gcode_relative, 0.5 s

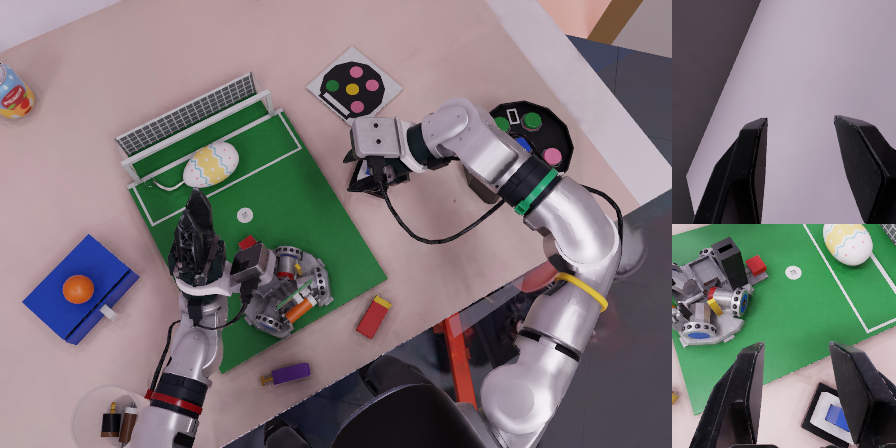R 359 -152 169, 33 66 -67, 91 -41 5, 38. L 370 54 297, 42 -32 85, 69 -49 -53, 38. Camera 93 36 915, 27 -17 -95, -52 -85 0

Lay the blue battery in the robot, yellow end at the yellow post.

T1 G91 G1 X1.3 Y-47.7 Z-38.3 A7.4 B-1.4 C-11.1 S39.0
T2 G91 G1 X-11.6 Y-21.7 Z-2.9 A12.9 B-7.4 C-4.4 S39.3
